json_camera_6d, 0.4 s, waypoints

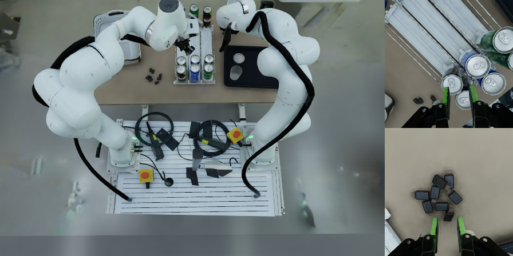R 218 -573 1302, 0 25 97, 93 36 -9, 30. L -39 -389 1070, 12 11 99, 76 63 -16, 34. Camera 1151, 0 -24 -97
{"right": {"position": [0.218, -0.573, 1.302], "rotation": [0.372, -0.900, 0.228, 0.928, 0.360, -0.091], "gripper": 0.030}, "left": {"position": [-0.039, -0.389, 1.070], "rotation": [0.637, -0.771, 0.009, 0.762, 0.628, -0.158], "gripper": 0.034}}

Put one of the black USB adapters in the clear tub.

{"right": {"position": [0.218, -0.572, 1.313], "rotation": [0.369, -0.902, 0.224, 0.929, 0.358, -0.091], "gripper": 0.030}, "left": {"position": [-0.110, -0.365, 1.078], "rotation": [0.650, -0.758, 0.057, 0.755, 0.635, -0.161], "gripper": 0.034}}
